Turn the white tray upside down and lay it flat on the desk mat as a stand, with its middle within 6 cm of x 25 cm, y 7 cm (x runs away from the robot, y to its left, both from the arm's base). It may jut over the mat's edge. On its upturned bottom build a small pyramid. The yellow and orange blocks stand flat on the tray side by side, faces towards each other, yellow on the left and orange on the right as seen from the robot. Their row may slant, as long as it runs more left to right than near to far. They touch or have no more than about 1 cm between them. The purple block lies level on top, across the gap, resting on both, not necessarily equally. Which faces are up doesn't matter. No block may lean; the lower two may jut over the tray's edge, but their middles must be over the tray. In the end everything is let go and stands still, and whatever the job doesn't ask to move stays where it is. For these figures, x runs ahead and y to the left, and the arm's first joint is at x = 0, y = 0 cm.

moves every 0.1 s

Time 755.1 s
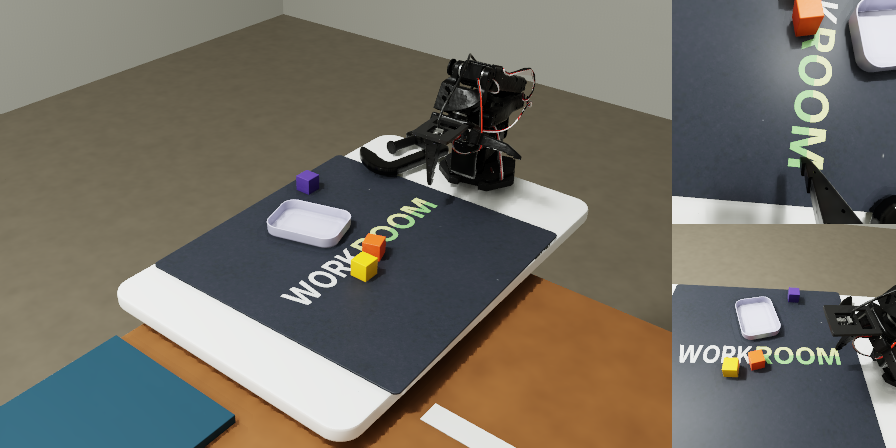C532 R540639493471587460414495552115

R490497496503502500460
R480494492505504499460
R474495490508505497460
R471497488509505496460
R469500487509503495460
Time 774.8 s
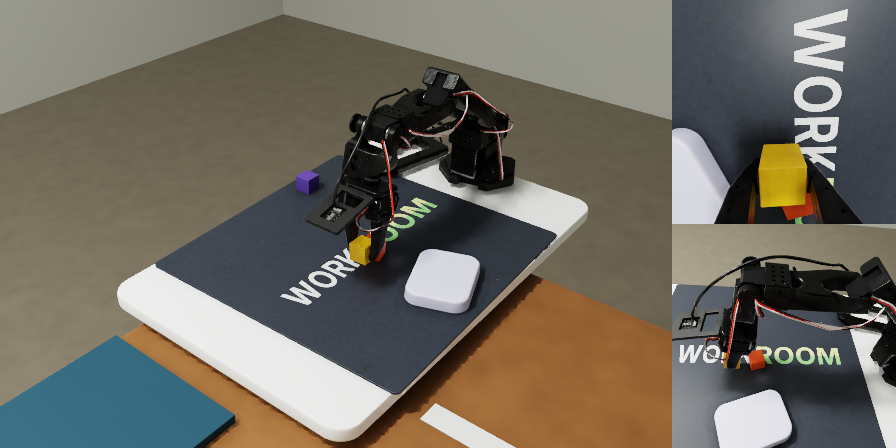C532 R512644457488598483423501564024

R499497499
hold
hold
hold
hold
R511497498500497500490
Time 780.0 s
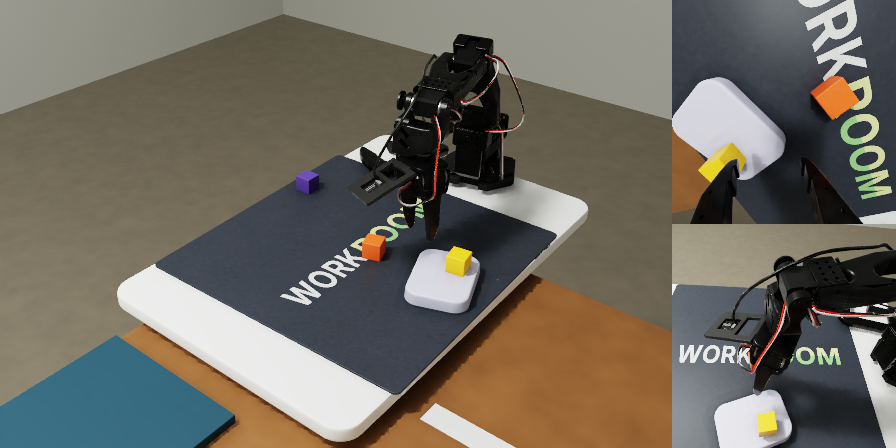C532 R529638462496599491457507590039

R483500507501521498500
R483500507500522498500
R484501507501522498500
R484500507501521498500
R485501507501521498500
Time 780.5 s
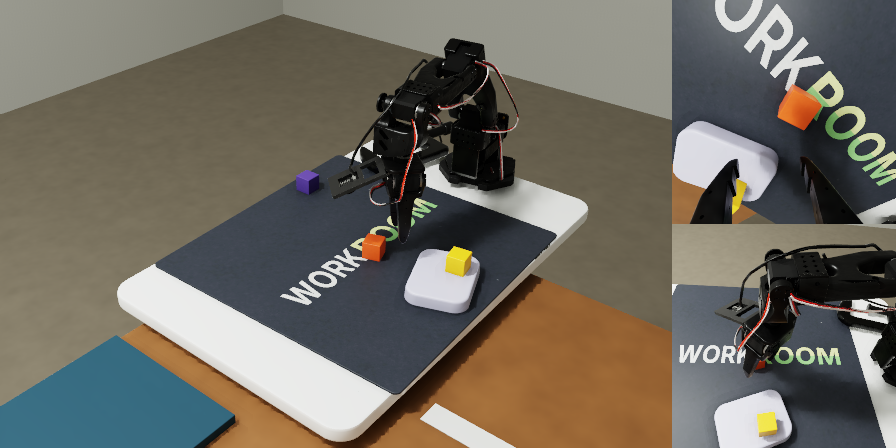C532 R523639465497600495491504600039

R486501506501521499500
R490500504500513499500
R491499504500512500500
R489500505501515499500
R489500505501514499500
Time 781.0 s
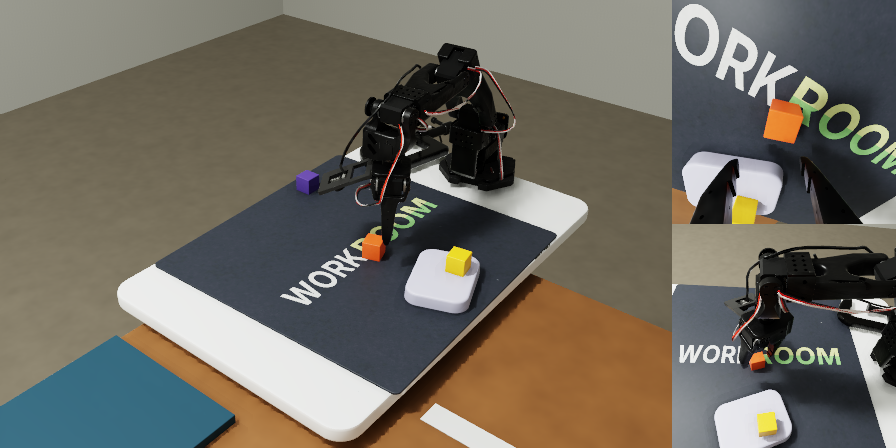C532 R520641466500600499515501599039

R490500504500516500500
R489500505501518499500
R490500505501514499500
R492499503500507500500
R494497502499503501500
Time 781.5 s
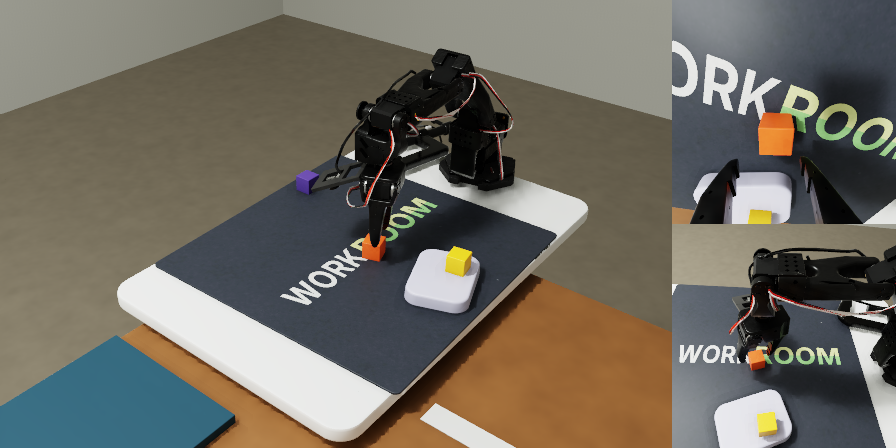C532 R518642467501600501532498595039

R495497503499503501500
R495497503499503501500
R494497502499503501500
R496498501
R498498501
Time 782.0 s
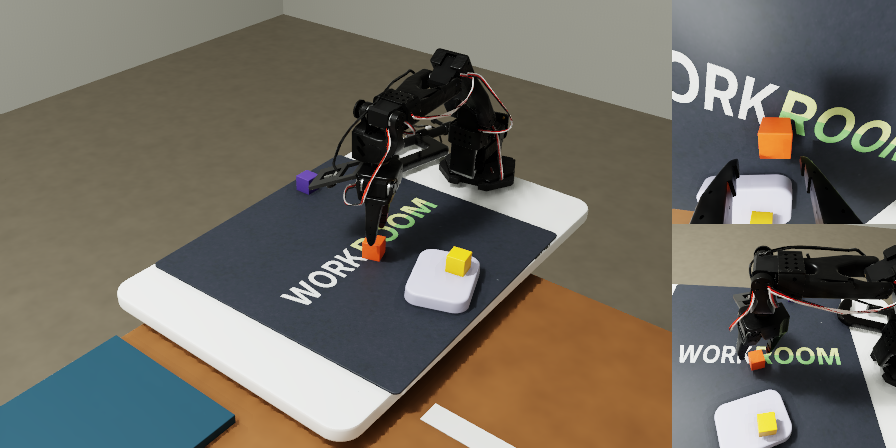C532 R517642468501600501533499594039

R499499501
hold
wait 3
R498507499499501501500
R497514498499502501500
R499516500
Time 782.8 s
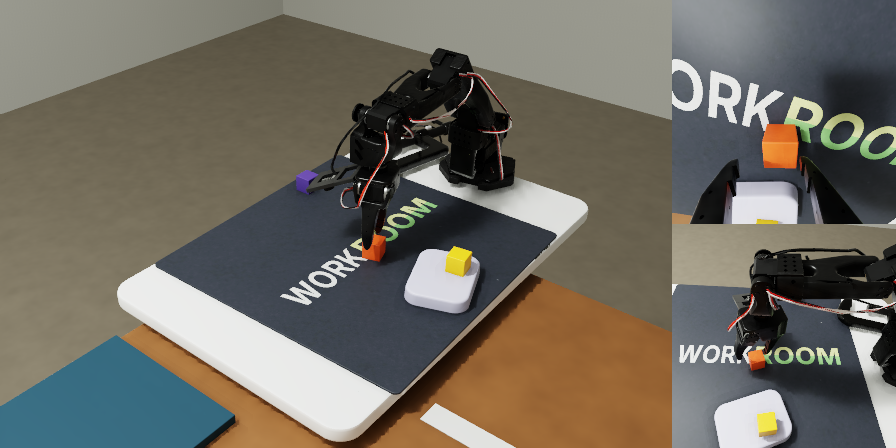C532 R516643467499600499535501593039

R501516501
R502514502
R501510502
R501506501501500499462
R501504501501500499462
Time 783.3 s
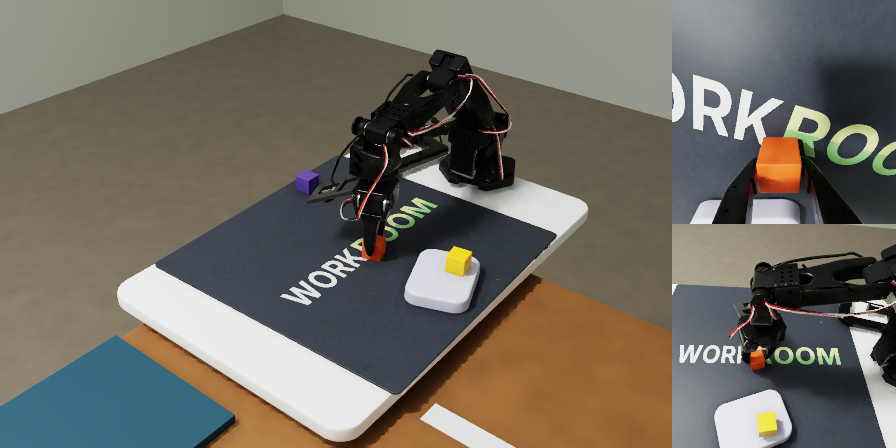C532 R516648467499600499536501593024

R501504501501500499476
R501503501500500500478
R501503501500500500478
R501503501501500499478
R501489500500500500490
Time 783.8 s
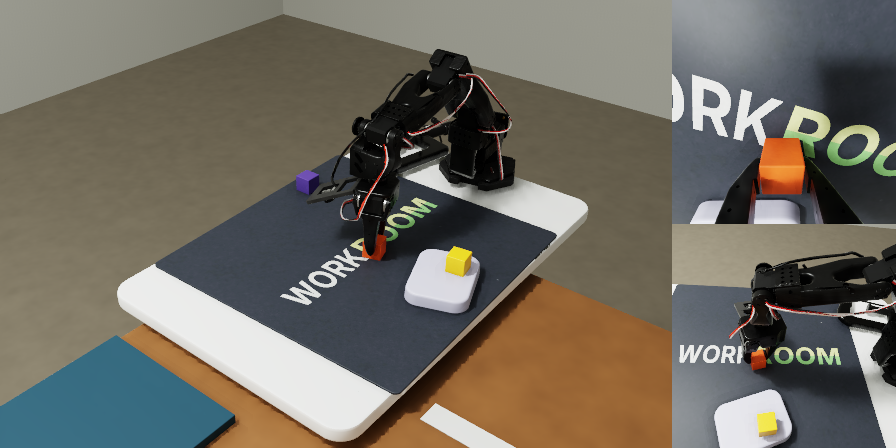C532 R516648467499600498536502593024

R500476500
R499481499
R498491497497500502490
R499496498
R499496498
R499496498
R499496498
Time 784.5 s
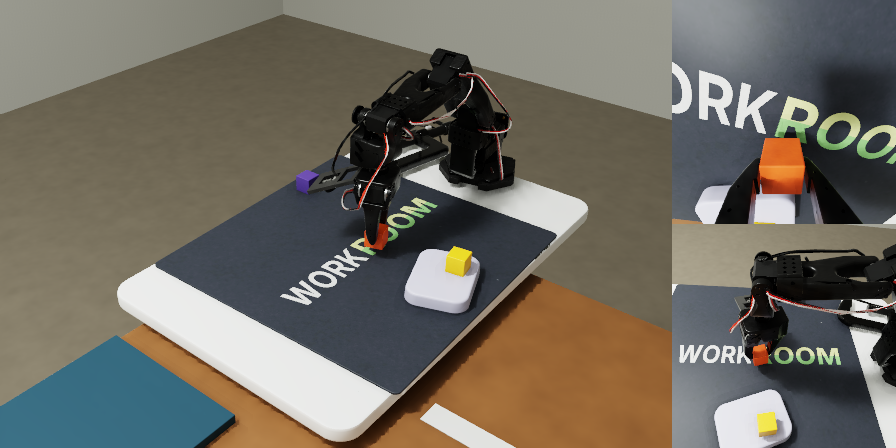C532 R517644468501600500536500593024

R499497499
R499498499
hold
hold
hold
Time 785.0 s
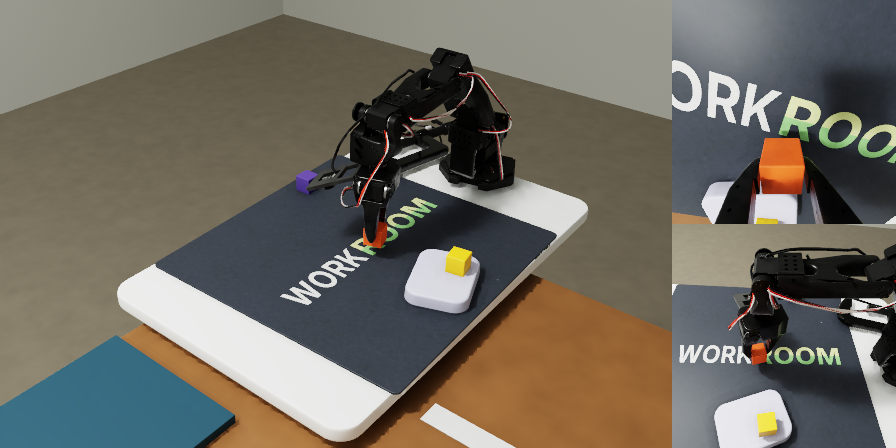C532 R516643467500600499536501593024

hold
R510494495
R519487489499502500490
R525485483497503501490
R530487480497502501490
R530488481497502501490
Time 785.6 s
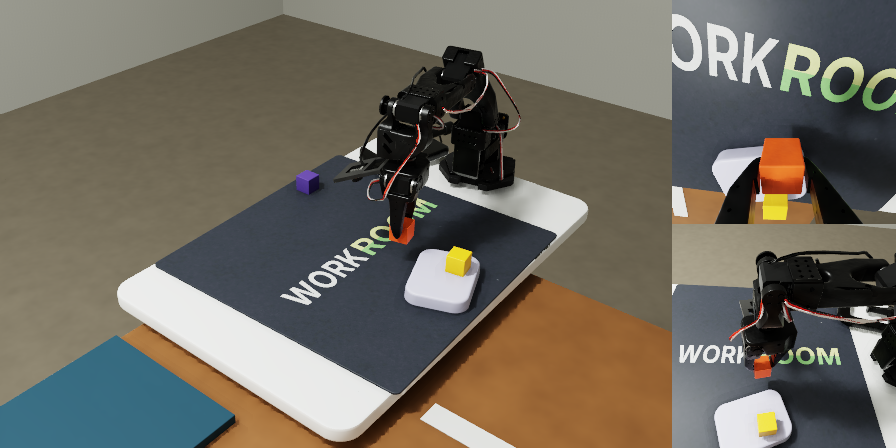C532 R526638462499600498545502589024

R518493489
R514501490499501500490
R516506489500504499490
R517506489500503499490
R510505494
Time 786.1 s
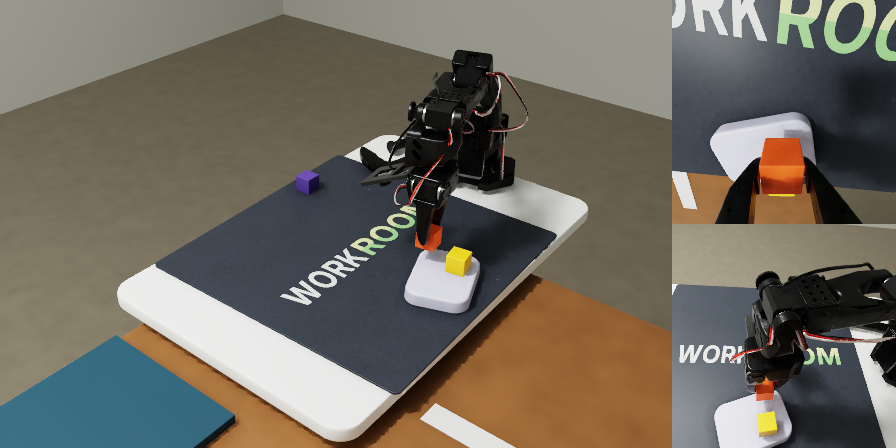C532 R533638458499600497551502586024

R506507497501498499490
R505510497502498499490
R505511498502498499490
R504510498502498499490
R504506499
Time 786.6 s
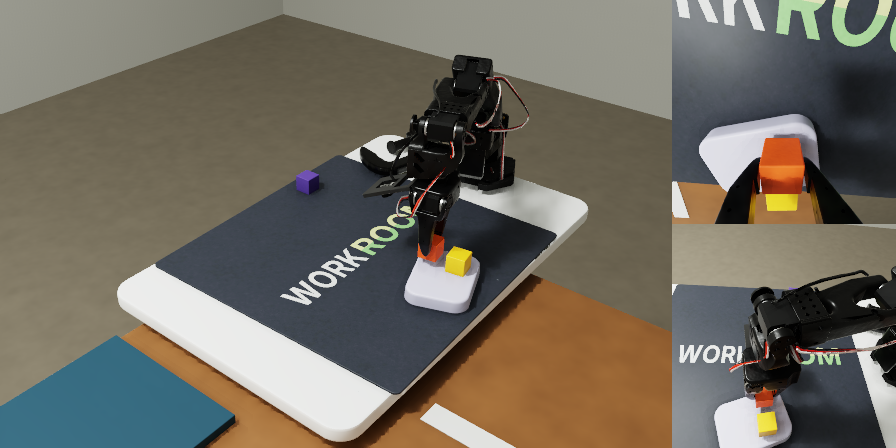C532 R533641457500600499551500586024

R505506499501497500490
R506506498500497500490
R506508498501497500490
R506507499501497500490
R505504499
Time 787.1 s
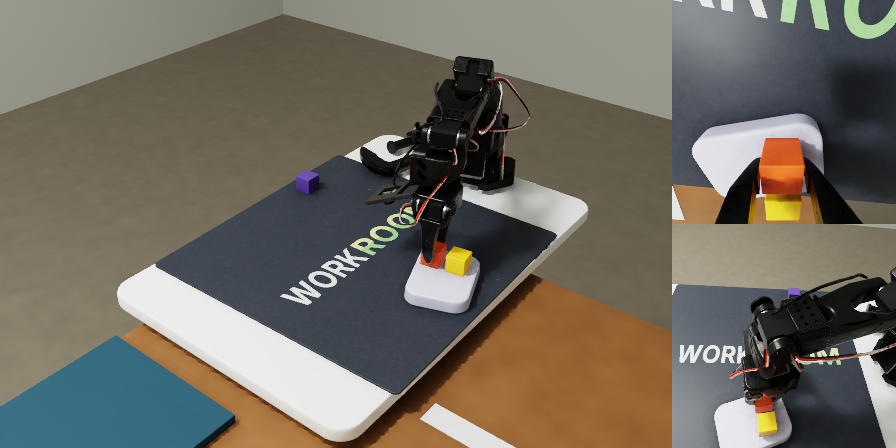C532 R534644456500600499549501587024

R504503500
R503502499
R503502499
R503502500
R503502500
R503502499
R502502500
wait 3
R501501500501500500514
R501500500500500500508
R502495502500500500520
